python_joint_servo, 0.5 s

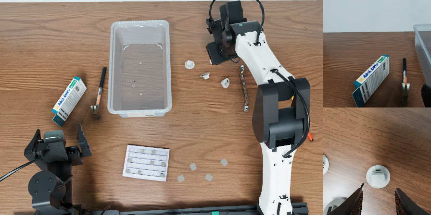R joints 10 135 110 -47 -4 -11, 520 -150 53, 30 12 -95, 36 -93 0, 33. L joints 5 2 6 -15 -2 5, 229 290 186, 97 18 -18, 17 -98 -8, 101. Camera 24 4 926, 34 3 -94, 0 -100 -3
right.servo_j([0.177, 2.358, 1.925, -0.826, -0.066, -0.197])
right.gripper.move(0.033)
left.servo_j([0.092, 0.031, 0.107, -0.268, -0.043, 0.087])
left.gripper.move(0.101)

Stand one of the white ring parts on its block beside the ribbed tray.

right.servo_j([0.185, 2.412, 1.916, -0.764, -0.060, -0.187])
right.gripper.move(0.032)
